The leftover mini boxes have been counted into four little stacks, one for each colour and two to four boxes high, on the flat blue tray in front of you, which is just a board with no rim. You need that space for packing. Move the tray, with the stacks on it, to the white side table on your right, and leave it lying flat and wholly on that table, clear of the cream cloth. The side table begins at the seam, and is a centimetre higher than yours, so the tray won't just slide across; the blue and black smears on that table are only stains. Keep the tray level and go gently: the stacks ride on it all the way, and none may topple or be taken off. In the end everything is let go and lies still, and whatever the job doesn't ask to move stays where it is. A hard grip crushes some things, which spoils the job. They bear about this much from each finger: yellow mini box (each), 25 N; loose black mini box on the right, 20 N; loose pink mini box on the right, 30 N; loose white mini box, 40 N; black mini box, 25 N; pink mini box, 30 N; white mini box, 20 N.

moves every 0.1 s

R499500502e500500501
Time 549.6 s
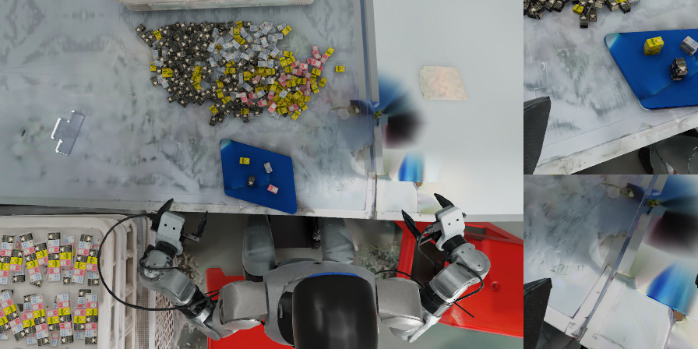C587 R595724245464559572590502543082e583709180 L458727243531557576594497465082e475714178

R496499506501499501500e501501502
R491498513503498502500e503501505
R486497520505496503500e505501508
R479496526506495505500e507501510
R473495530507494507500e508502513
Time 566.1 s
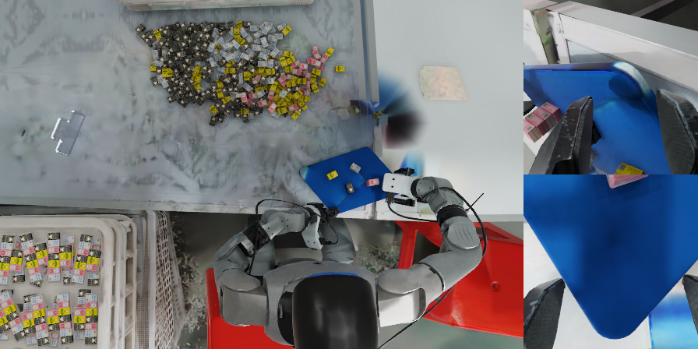C587 R596770256475597507517497598067e601690223 L553769239568572511427568508033e484721212

R506503498499496501500 L519493503503500495500
R505504498499497501500 L518495504503500495500
R503504497498497500500 L515495504503500495500e505498508
R502504496498498500507 L514494504503500495500e503498508
R501502497499498500515 L513492504503499495500
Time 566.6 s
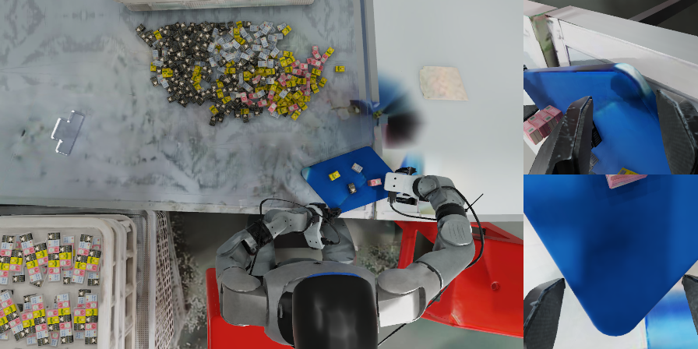C587 R597772257475597507516497599069e599693224 L555771238569572511428568509033e485720214

R500502496499498501515 L513492504502499495500
R503502497498498500509 L504498500502499496500
R507502498 L496505497502499497500
R508501497 L493507496503499498500
R511500497 L492507497
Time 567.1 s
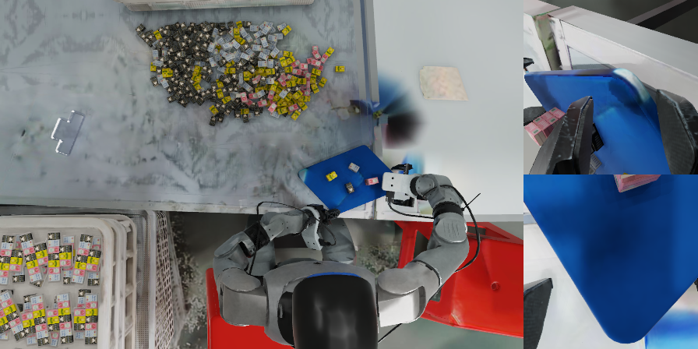C587 R594772257471596505513499599081e597695225 L554772238572568513431572508033e483720213

R514500498499501497500 L494505497
R516499499500502496500 L494504497e494498503
R518498501501502496500 L495501495e492497503
R519497501501502496500 L496497494
R521498501500503495500 L499497495
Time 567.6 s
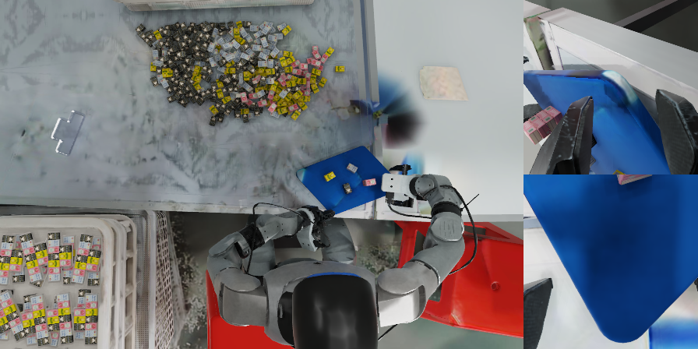C587 R594773256469595504511500599082e596697226 L551772237572568514431572510033e480719213

R519497501500503495500 L501498497
R517497501501503495500 L502500497
R517496502501503495500 L501501497
R519497502501503494500 L501501498
R515499500500502496500 L501501498
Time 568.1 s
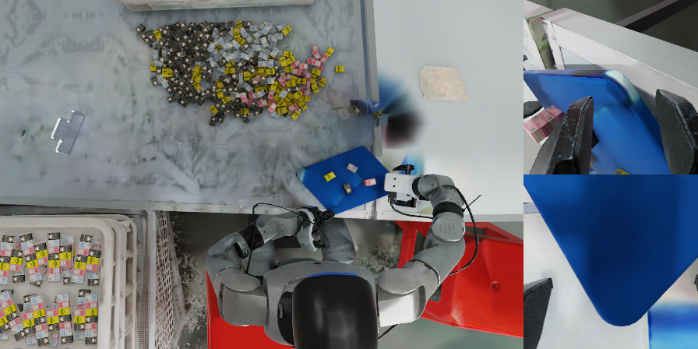C587 R597773256472596504513500599082e596696226 L551772237572568514431572510033e480719213

R509499500500501497500 L501500498
R504499501
hold
hold
hold
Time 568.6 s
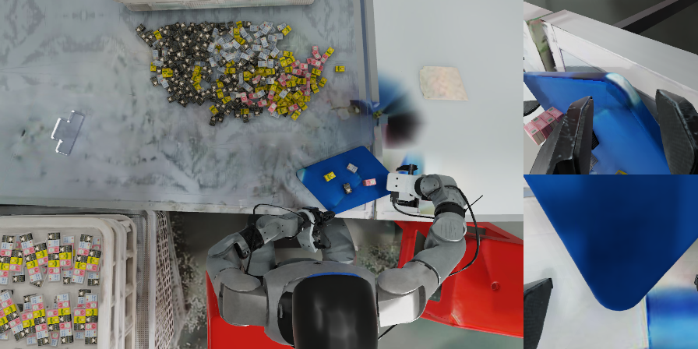C587 R598772256473596504514499599082e597695225 L551772236572568514431571510033e479719212

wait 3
R499495500 L497498500
R498491500 L495495499
R494479500 L486489498499499499500
R490471500 L480483498498498498500
R479466501 L473478500494492495500
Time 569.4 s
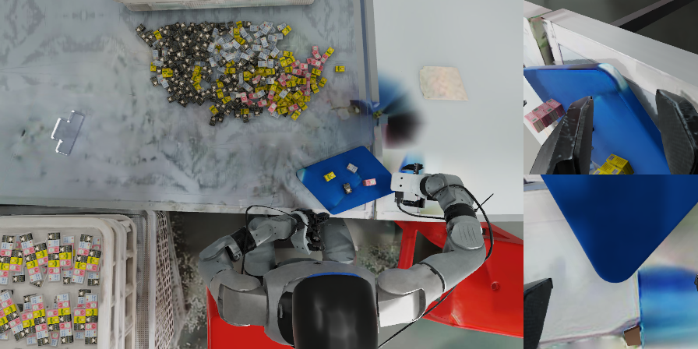C587 R599764256476597504513499599082e602687224 L545769235572568514431572508033e474718210

R465467503500501501500 L470475501492487492500
R452476504499502498500 L468475504488480487500
R444485504498502496500 L466477508486475484500
R437493503497503495500 L465478511485472482500
R435496502497503494500 L463478512484471482500
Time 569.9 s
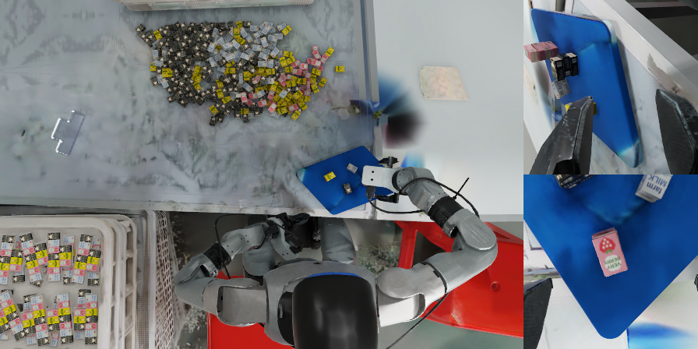C587 R577756260481598504514499599082e601681228 L530761234577558524448581472033e462711199

R435497502497503493500 L462479513484471483500
R437497503497503492500 L462479513484470483500
R439497504498503492500 L461480513484470483500
R440496505498504492500 L460480513484470483500
R450501506498505491500 L462481512486473485500
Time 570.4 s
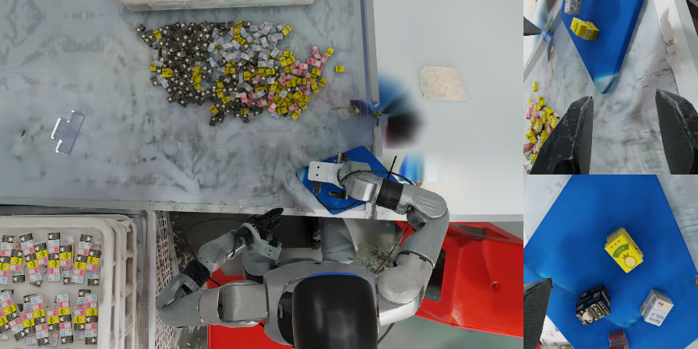C587 R548756262492600501515500599082e583691242 L514754237575549544487576436033e455702190

R458506506498505490500 L466482510488476486500
R472517505498505488500 L475487509492482490500
R481526504497505487500 L482490507494488492500
R491529504498504487500 L490494505497494496500
R496527507499503487500 L493497502499497499500
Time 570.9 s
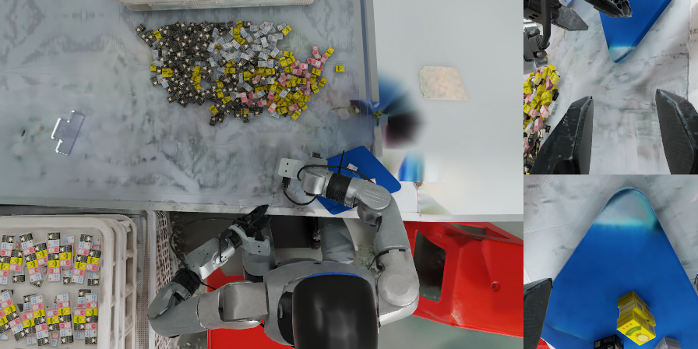C587 R537766262510599496522502598082e559696244 L507749239571545553511568428033e452698187

R498519506500502491500 L494500502
R500513506501501493500 L495500502
R501506505501500497500 L495500501
R500502504 L495501501
R497499501 L496500501
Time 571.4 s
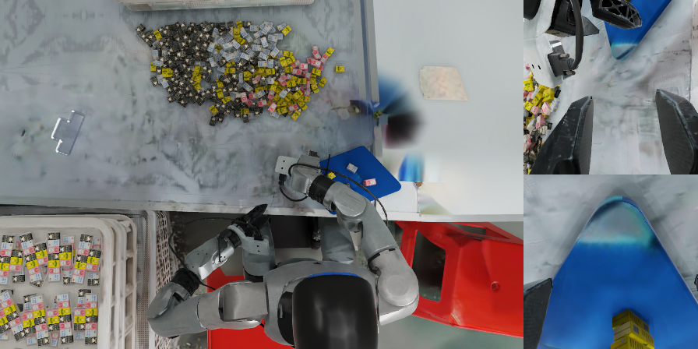C587 R537771263517598495525500597082e549697241 L506749239571545554511569428033e452697187

R497499501 L498500501
R495499500
R496499501
R496499500
R498499501
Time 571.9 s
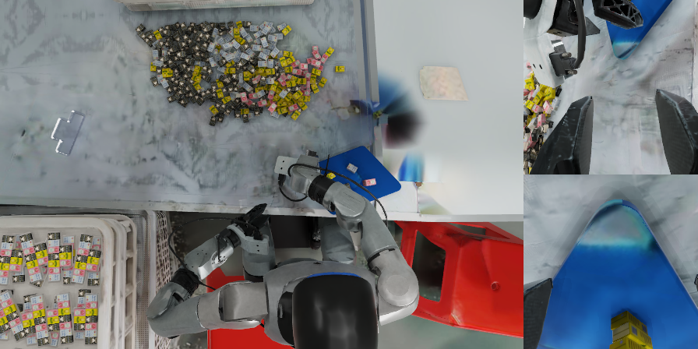C587 R537771264517598496523500597082e548697241 L506749240571545555511569428033e452697187

hold
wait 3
R499503498500501501500
R498507496501501502500
R498512496
R497515496
